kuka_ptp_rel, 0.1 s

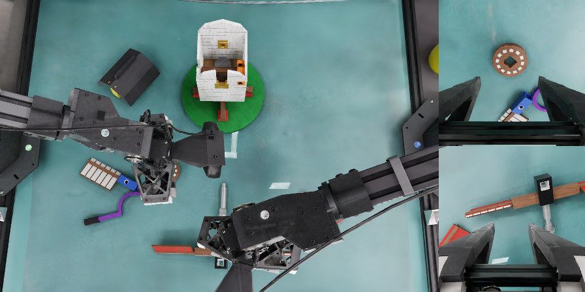R joints 19 25 -7 12 73 -59, -197 -50 111, -17 -6 -98, 25 96 -10, 38. L joints -7 8 24 -1 56 -11, -46 112 63, 0 0 -100, -100 -8 0, 65. Camera -165 -11 786, 22 2 -98, 1 -100 -2

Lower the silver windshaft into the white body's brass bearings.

R: PTP_REL {A1 0.15, A2 2.57, A3 -3.17, A4 -0.22, A5 1.32, A6 -1.73}
R: GRIP(38.6)
L: PTP_REL {A1 0.11, A2 -0.22, A3 0.06, A4 -0.09, A5 -0.05, A6 0.15}
L: GRIP(65.7)
